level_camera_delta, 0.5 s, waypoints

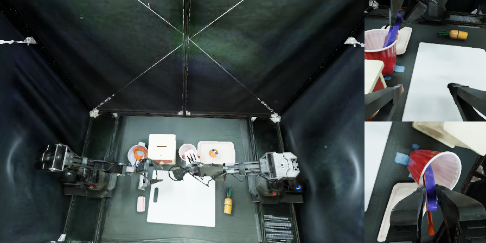R 39 1093 297, -21 87 44, -37 -49 79, 13. L -115 1109 226, 92 39 0, 2 -6 -100, 60. Camera 1238, 0 90 43, 100 0 0

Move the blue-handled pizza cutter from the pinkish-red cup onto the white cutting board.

R504353500500501502487 L500500500500500500500
